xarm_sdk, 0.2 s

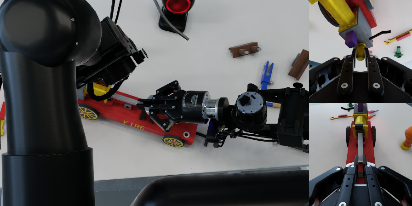R 358 64 92, 29 81 -51, 94 -34 -2, 10. L 427 243 134, 38 33 -86, -65 76 0, 21. Camera 3 197 883, 41 -18 -89, -9 -98 16
right.set_servo_cartesian([358.1, 64.1, 92.3, -178.0, -59.4, 68.4])
right.set_gripper_position(100)
left.set_servo_cartesian([426.9, 243.3, 134.0, 179.9, 30.1, -139.8])
left.set_gripper_position(199)

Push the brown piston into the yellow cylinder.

right.set_servo_cartesian([360.9, 72.0, 92.2, -178.0, -59.5, 68.3])
right.set_gripper_position(0)
left.set_servo_cartesian([425.5, 241.3, 132.0, 179.9, 29.7, -140.0])
left.set_gripper_position(0)
